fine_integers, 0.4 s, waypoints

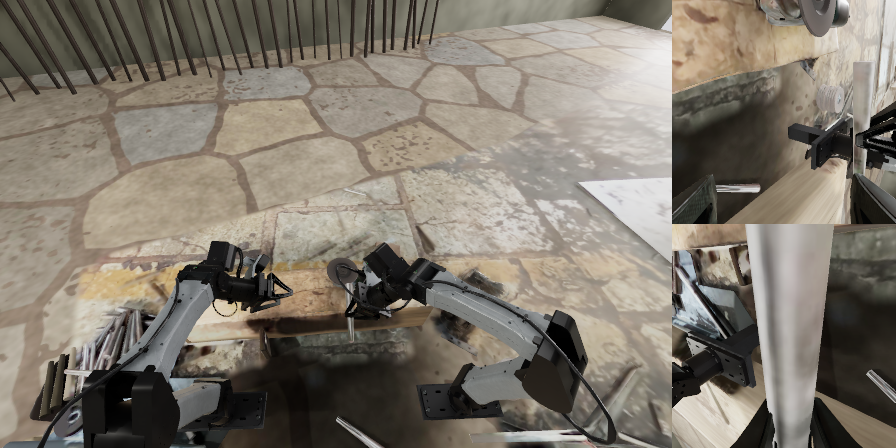R 182 -24 307, -6 60 -79, -6 -80 -60, 18. L 228 160 321, 11 -80 -59, -1 -60 80, 65. Camera -102 43 1002, 65 -4 -76, -4 -100 2
18195,-2448,30749,-24906,519,1024,1778,22794,15961,32143,22050,442,1259,6504

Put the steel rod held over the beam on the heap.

18587,5834,30855,-23014,-125,173,0,22302,15945,32518,22009,404,1182,6550
